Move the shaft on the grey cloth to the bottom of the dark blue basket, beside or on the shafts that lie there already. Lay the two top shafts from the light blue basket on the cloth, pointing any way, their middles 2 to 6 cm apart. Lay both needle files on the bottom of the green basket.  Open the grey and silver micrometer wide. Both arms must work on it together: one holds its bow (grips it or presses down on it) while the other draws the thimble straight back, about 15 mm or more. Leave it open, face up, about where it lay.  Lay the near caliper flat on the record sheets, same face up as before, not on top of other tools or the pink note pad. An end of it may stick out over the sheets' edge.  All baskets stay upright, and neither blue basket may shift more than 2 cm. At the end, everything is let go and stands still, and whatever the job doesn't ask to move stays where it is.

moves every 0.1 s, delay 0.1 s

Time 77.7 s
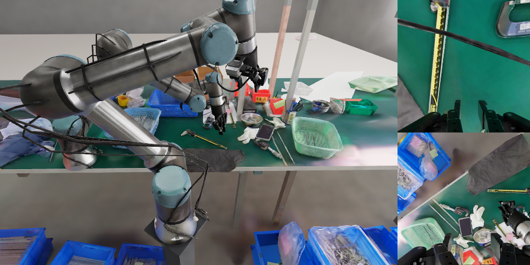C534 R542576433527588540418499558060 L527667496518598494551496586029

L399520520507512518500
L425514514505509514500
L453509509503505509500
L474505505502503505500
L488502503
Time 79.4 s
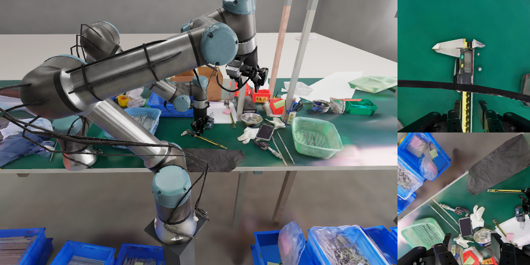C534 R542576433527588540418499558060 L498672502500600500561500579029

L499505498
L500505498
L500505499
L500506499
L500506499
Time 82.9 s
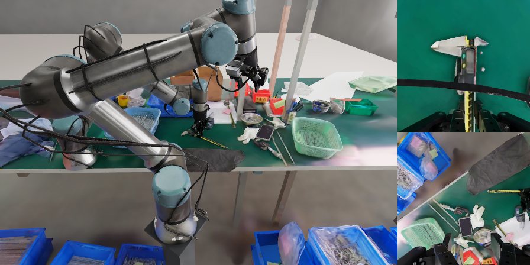C534 R542576433527588540418499558060 L498676501500600500561500579017

L499501500500500500482
L499501500500500500482
L499500499
L500489500
L500478500
L503461507
L508447515
L513443528
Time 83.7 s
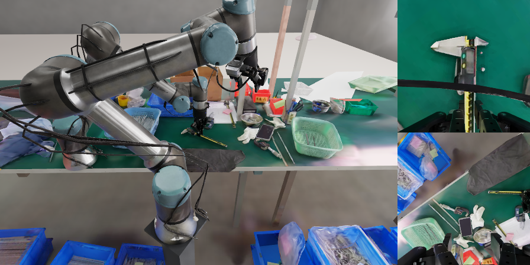C534 R542576433527588540418499558060 L498672502500600500561500579017

L518442540
L522444549
L525446555
L526448557
L526451558
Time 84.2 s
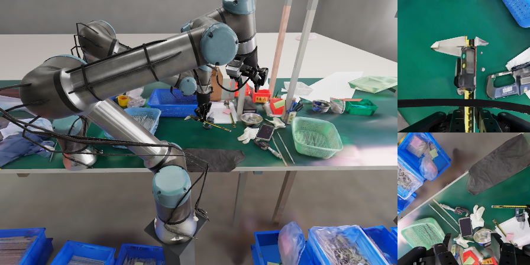C534 R542576433527588540418499558060 L504654513500600500561500579017

L520463545
L513475531
L507487518
L504494509
L502498504
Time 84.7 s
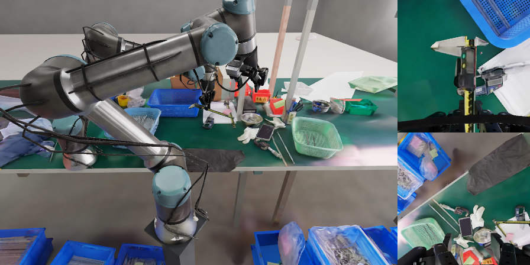C534 R542576433527588540418499558060 L509644525500600500561500579017

L501500502
hold
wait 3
L502501502500501500490
L506500507500504500490
L513499515500510500490
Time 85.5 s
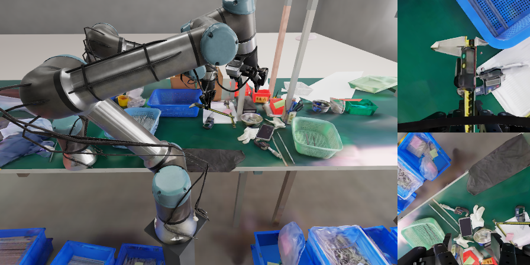C534 R542576433527588540418499558060 L510644526500600500562500579017

L521499526500516500490
L528498536500522500490
L533499546500527500490
L536500554500532500490
L537502561500536500490
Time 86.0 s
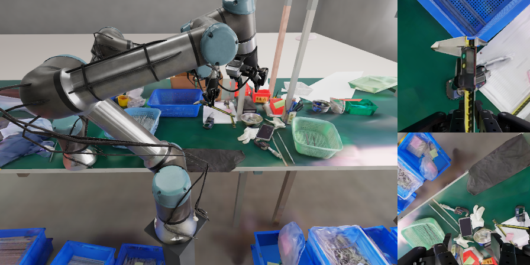C534 R542576433527588540418499558060 L516643534500600500574500567017

L535504565500538500490
L531506567500539500490
L527508567500539500490
L521510564500537500490
L516510559500534500490
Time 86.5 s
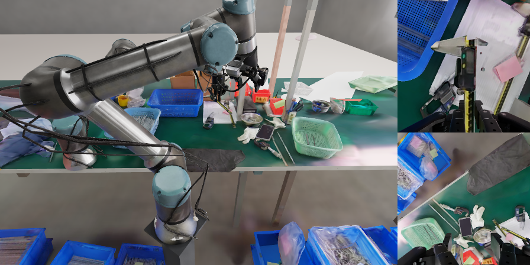C534 R542576433527588540418499558060 L527645554500600500594500534017

L511510552500530500490
L508509543500525500490
L505507531500519500490
L503505520500512500490
L501503511500507500490
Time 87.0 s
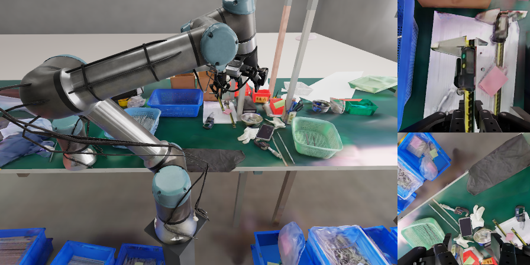C534 R542576433527588540418499558060 L530648568500600500600500505017

L500501506500504500490
L500500503
hold
hold
hold
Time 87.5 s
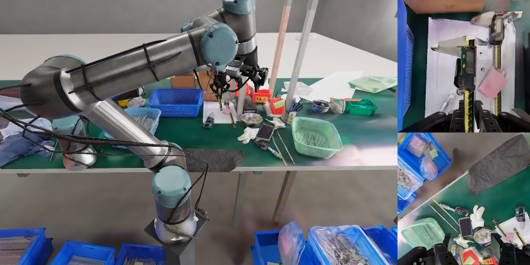C534 R542576433527588540418499558060 L531648571500600500600500500017

L502525509
L503573526
L502598534
L501587530
L499564521
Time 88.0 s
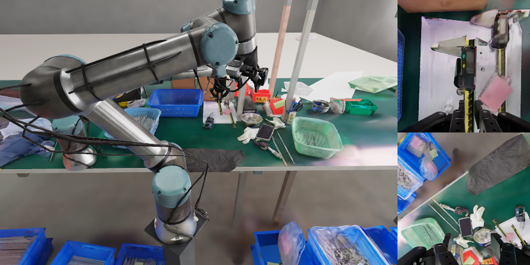C534 R542576433527588540418499558060 L531660575500600500600500500017

L499537512
L499519505
L499509502
L500505501
L500503500
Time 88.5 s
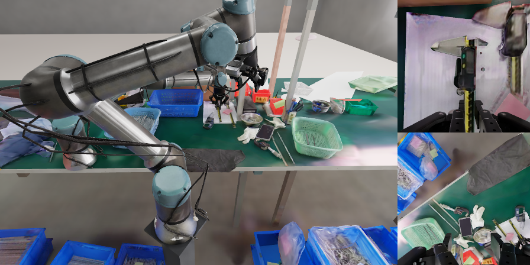C534 R542576433527588540418499558060 L531672579500600500600500500017

hold
hold
hold
hold
L500500500500500500514
L500500500500500500510
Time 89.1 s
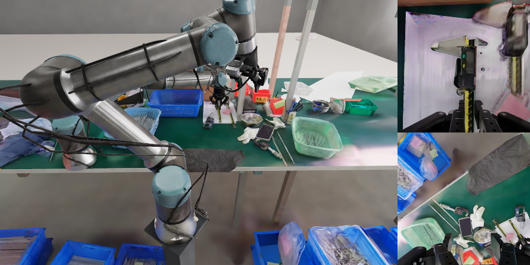C534 R542576433527588540418499558060 L531673579500600500600500500017

L500500500500500500510
L500500500500500500510
L499486499500500500508
L498473499
L487456494
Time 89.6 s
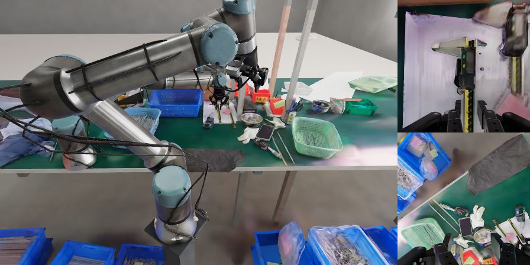C534 R542576433527588540418499558060 L531673579500600500600500500027

L477440490
L462435484
L450435479
L442436475
L453451480
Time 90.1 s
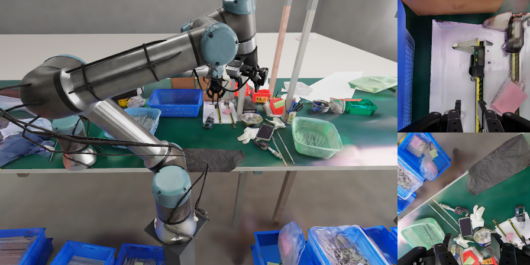C534 R542576433527588540418499558060 L523657576500600500600500500027

L450452479
L448452478
L443447476
L439443474
L436441473
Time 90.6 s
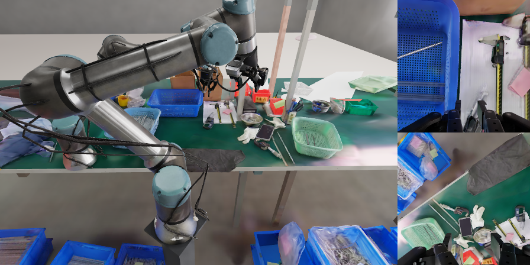C534 R542576433527588540418499558060 L508642569500600500600500500027

L451454479500500500490
L450454478500500500490
L448453477500500500490
L443449475
L439445474
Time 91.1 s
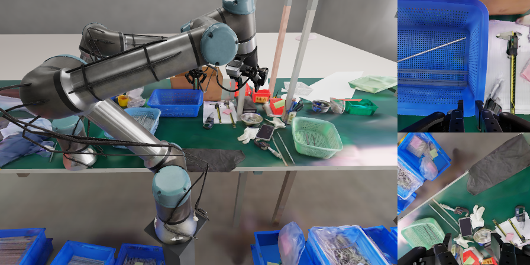C534 R542576433527588540418499558060 L492628562500600500600500500019

L452457479
L466470486
L480482492
L489490496
L494494498
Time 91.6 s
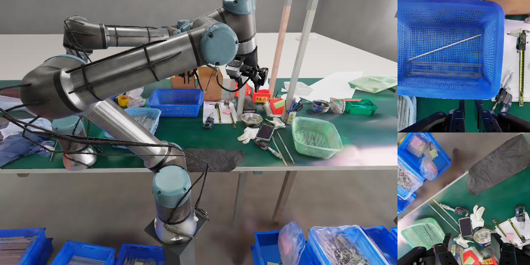C534 R542576433527588540418499558060 L479616557500600500600500500017

L497496499
L498497499
L499498499
hold
hold
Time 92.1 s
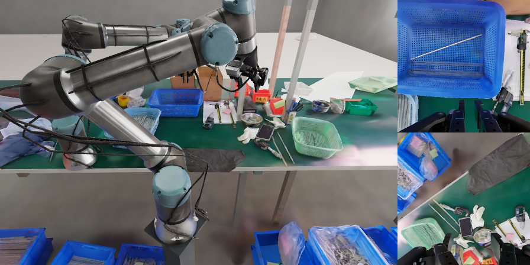C534 R542576433527588540418499558060 L478615557500600500600500500017

L498501499
L491507497
L481515494500502500500
L469526490
L455537485500504500500
L441547479500505500500
L429556474500506500500
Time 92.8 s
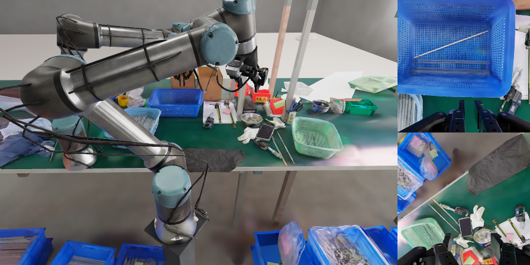C534 R542576433527588540418499558060 L471621554500600500600500498017

L418563468500507500500
L409568463500507500500
L402571459500507500500
L399571456500507499500
L422554465500505499500
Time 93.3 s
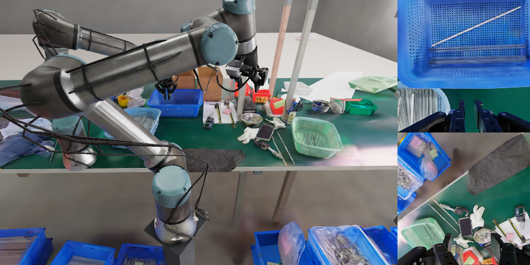C534 R542576433527588540418499558060 L446639545499600500600501491017

L425551465500505499500
L429548465500505500500
L431546466500505500500
L437541468500504500500
L451532475500503500500
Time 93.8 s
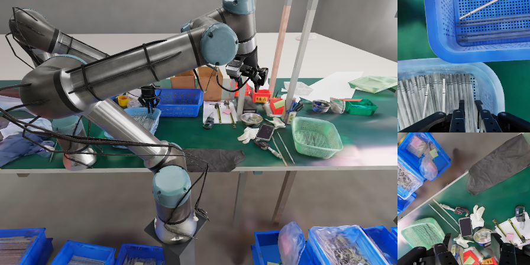C534 R542576433527588540418499558060 L423655534500600500599500485017

L467521484
L481512491
L490506495
L496503498
L498501499
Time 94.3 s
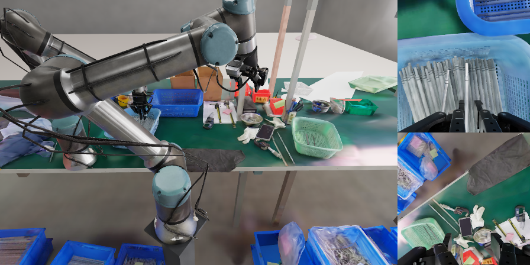C534 R542576433527588540418499558060 L413662529500600500599500483017

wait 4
L501501500
L500502500
L500503500
L500504500
L500505499500499500500
L500505499
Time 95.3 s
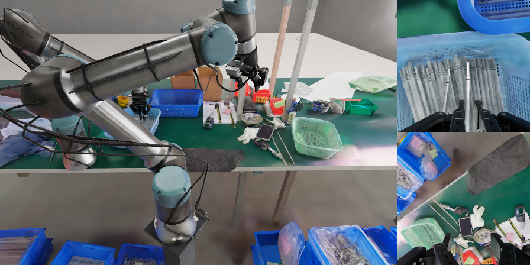C534 R542576433527588540418499558060 L413662529500600500599500483017

L499505499
L499505499
L500505499
L500505499500499500500
L500505499
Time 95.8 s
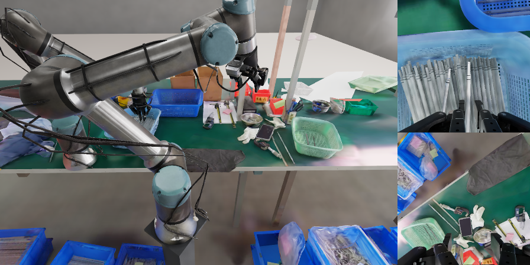C534 R542576433527588540418499558060 L412664529500600500599500484017

L500505499
L500505499500498500500
L500504499
L500504499
L500504499
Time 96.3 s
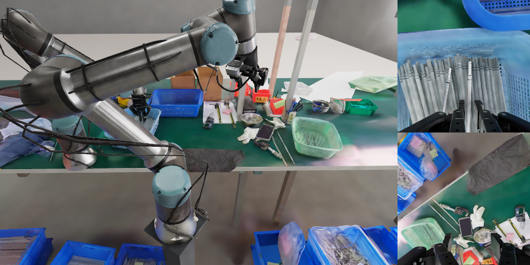C534 R542576433527588540418499558060 L412665529500600500599500486017

L500504499
L500504499
L500503499
L501503499
L500500500
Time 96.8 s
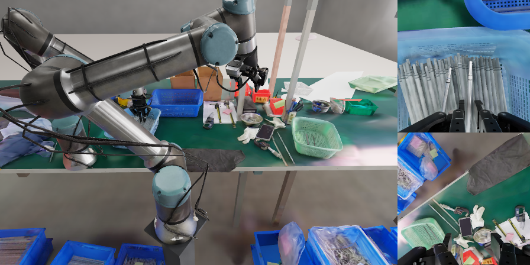C534 R542576433527588540418499558060 L412665528501600500599500486017

hold
L500499500
L499498500
L499497500
L499497500
L500498500
hold
L501501500
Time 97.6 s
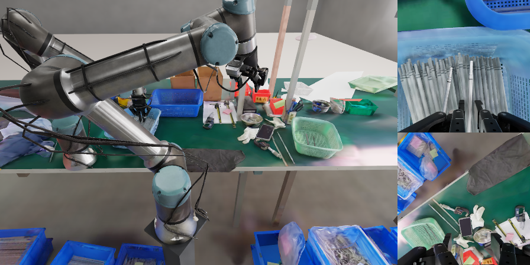C534 R542576433527588540418499558060 L412665528500600500599500486017

L502501500
L502501500
L502501500
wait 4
L500500500500500500482
L500500500500500500482
L500500500500500500482
hold
L500500500500500500493
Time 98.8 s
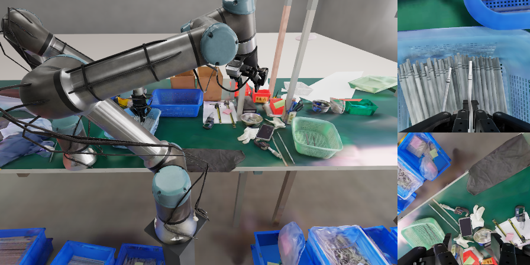C534 R542576433527588540418499558060 L412665528500600500599500486006

L499499500500500500494
L499499499500500500494
L499499499500500500494
L499486499
L499474499
L507457493
L514444486
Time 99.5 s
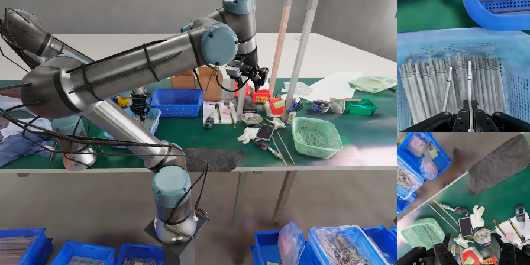C534 R542576433527588540418499558060 L412663528500600500599500486005

L526439476
L535439467
L529454472
L521469479
L512482487
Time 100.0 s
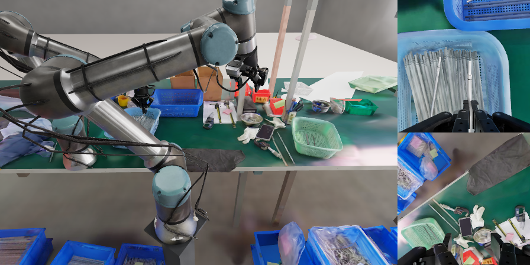C534 R542576433527588540418499558060 L420647522500600500599500486006

L505491494
L502496497
hold
L498501501
L497502502
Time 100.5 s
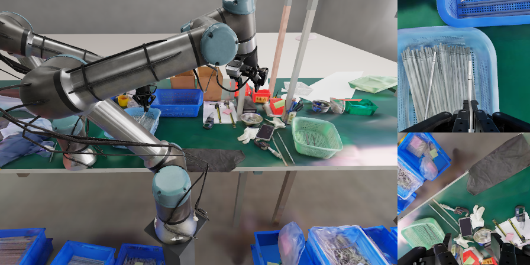C534 R542576433527588540418499558060 L423643519500600500599500486006

L497503503
L497503503
L497503503
L498503502
L498502501
L499502501
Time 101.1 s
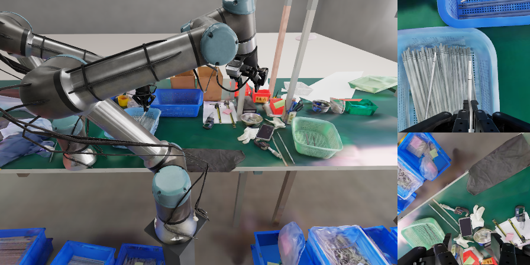C534 R542576433527588540418499558060 L422643519500600500599500486006

L499502501
L500501500
L503501499500498500494
L507502498499496500494
L513502496499493500494
L519503493499490500494
L526503491499487499494
L531504488499484499494
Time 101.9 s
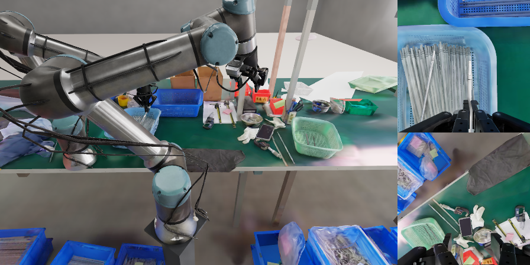C534 R542576433527588540418499558060 L424644519500600500600500491006

L536505486499481499494
L541506483499479499494
L545508480498476499494
L548509477498474499494
L551510474498472499494
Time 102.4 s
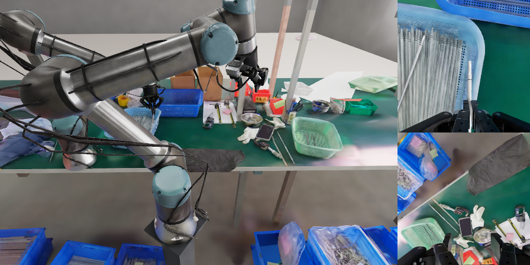C534 R542576433527588540418499558060 L435646514501600499599499511006

L553512470498471500494
L555513467497469500494
L556514464497468500494
L557516461497467500494
L557517458497466500494
